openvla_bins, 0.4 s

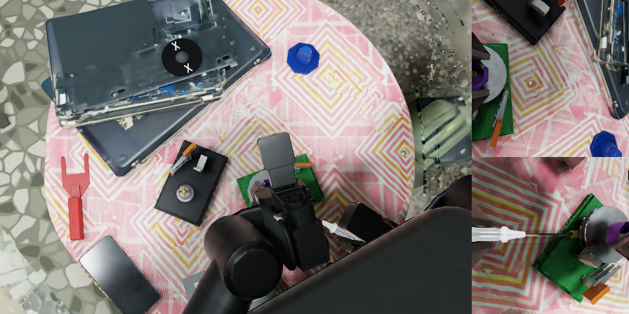R 211 146 858, -37 -1 93, 49 -85 18, 16. L 63 53 833, -13 -23 97, 96 -27 6, 33. Camera 910, 0 -21 -98

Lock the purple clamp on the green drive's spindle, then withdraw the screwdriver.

128 128 128 128 128 128 28 128 129 130 128 128 128 62
